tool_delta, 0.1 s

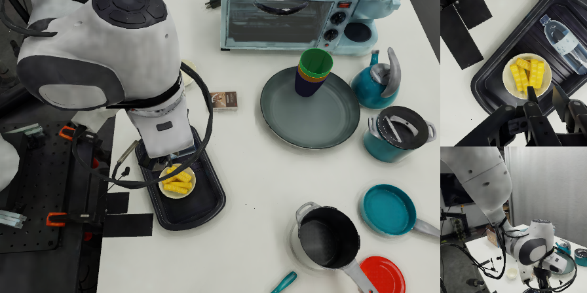R -93 556 254, -2 100 -3, 41 3 91, 25. Camera 692, 1 90 44, 100 -1 0

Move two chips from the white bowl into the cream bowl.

R493502526500500503499
